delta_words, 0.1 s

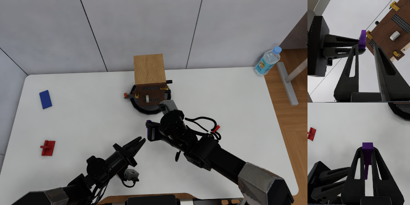R -17 689 238, -59 62 52, 80 50 33, 13. L -52 714 186, 71 13 70, -60 63 49, 23. Camera 879, -1 91 42, 100 1 0

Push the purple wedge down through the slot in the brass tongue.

R tipaway 0 close 13 L left 28 up 10 near 7 tipnear 1 ccw 3 tipright 3 open 1
